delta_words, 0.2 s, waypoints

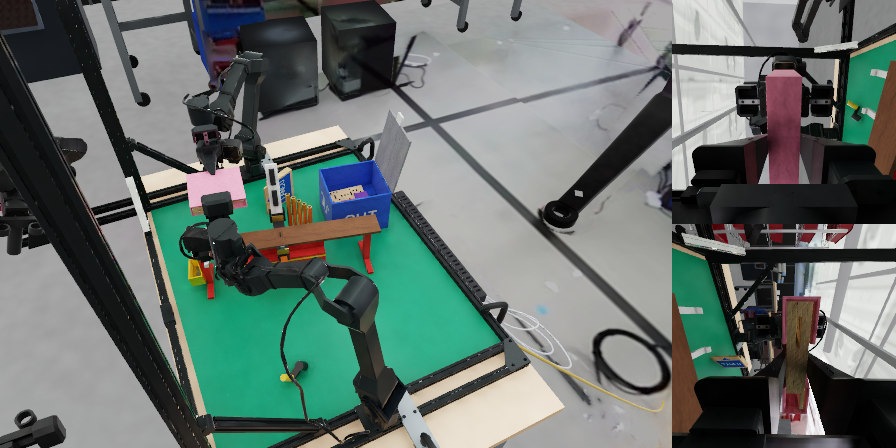R -271 758 805, -29 -4 96, 4 -100 -3, 20. L -300 753 898, 28 4 -96, -3 100 3, 28. Camera 1052, 0 71 70, 100 0 0

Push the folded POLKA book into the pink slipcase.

R right 1 away 2 open 15 L right 2 down 2 near 1 tipaway 0 close 28
